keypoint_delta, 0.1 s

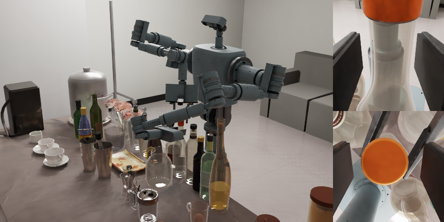R 69 657 1670, -4 96 -28, -99 1 16, 52. L 66 712 1663, 57 26 78, 81 0 -59, 40. Camera 958, 0 34 94, 100 0 0

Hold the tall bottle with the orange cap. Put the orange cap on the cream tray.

R501502500460501506538500493 L500500500484500512515500489
